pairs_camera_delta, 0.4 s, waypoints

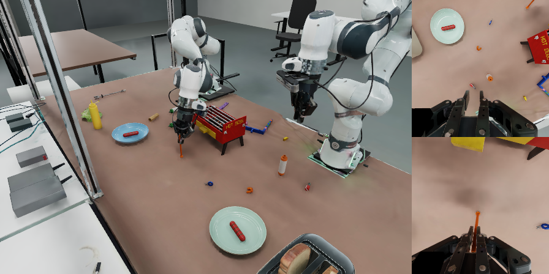R -120 19 1253, -19 91 37, 73 39 -57, 8. L 341 -71 958, 0 84 55, -25 -53 81, 21. Camera 806, 0 -84 -55

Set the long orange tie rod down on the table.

R: position x=+1 y=+2 z=+1 rotation rx=+0.1 ry=-3.2 rz=-1.7 grip=-8 | L: position x=+0 y=+0 z=+0 grip=-1
